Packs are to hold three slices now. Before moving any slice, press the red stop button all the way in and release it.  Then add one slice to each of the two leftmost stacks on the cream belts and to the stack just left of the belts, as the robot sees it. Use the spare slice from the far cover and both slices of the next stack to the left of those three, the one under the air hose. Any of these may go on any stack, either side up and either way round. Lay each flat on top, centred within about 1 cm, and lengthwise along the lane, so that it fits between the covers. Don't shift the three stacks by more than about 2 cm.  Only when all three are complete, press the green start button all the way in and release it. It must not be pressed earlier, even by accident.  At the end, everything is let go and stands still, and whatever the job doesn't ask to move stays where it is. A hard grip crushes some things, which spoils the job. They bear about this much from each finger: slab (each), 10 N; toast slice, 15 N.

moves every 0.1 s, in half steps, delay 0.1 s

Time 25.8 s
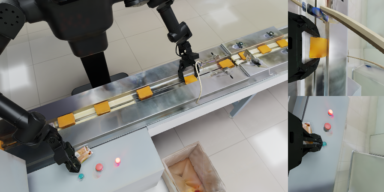C559 R414762295529585456417500445000e339653359 L579773442526577441408500460087e516653499

L467486490
L430490477
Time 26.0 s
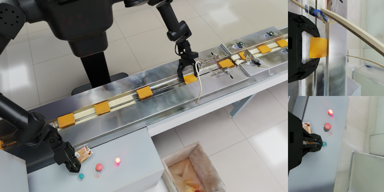C559 R414762295529585456417500445000e339653359 L577772442526577441408500460087e515651501

L404490469
L375478465504500506500
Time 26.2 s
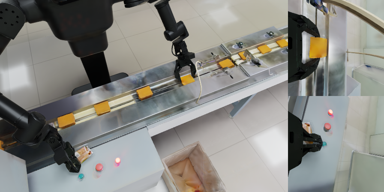C559 R414762295529585456417500445000e339653359 L573771440527577442409501459087e513650503

L365466466511498507500
L363452462513498509500
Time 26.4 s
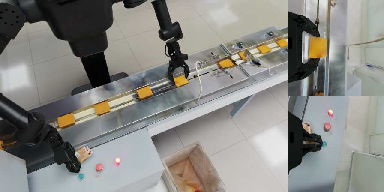C559 R414762295529585456417500445000e339653359 L558768436527579445409501458087e510645508

L363448462513498511500
L365454458515498509500
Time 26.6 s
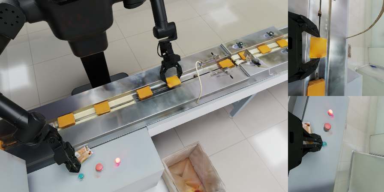C559 R414762295529585456417500445000e339653359 L544764432525583450410501457087e508640511

L364460454515498509500e472500508
L360472446517500513500e473530494
